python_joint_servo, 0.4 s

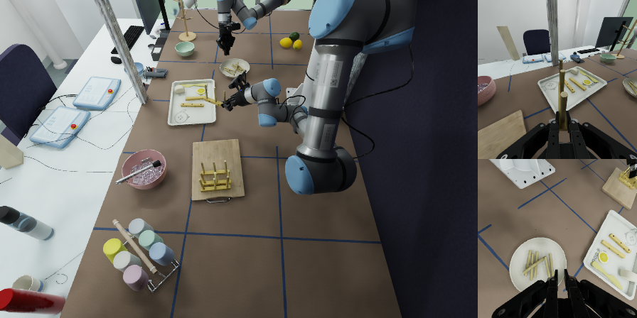R joints 51 -71 98 -67 136 -75, 498 -287 147, -4 32 -95, 72 67 19, 17. L joints -22 -102 -107 -139 -65 -46, 475 190 165, 71 -33 -62, -42 -91 0, 18. Camera 357 1109 1015, 3 -57 -82, -100 -4 -1
right.servo_j([0.896, -1.247, 1.707, -1.165, 2.369, -1.304])
right.gripper.move(0.017)
left.servo_j([-0.386, -1.774, -1.875, -2.426, -1.127, -0.802])
left.gripper.move(0.018)

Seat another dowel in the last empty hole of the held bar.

right.servo_j([0.837, -1.233, 1.757, -1.506, 2.123, -1.664])
right.gripper.move(0.016)
left.servo_j([-0.343, -1.559, -1.900, -2.384, -0.954, -1.117])
left.gripper.move(0.000)
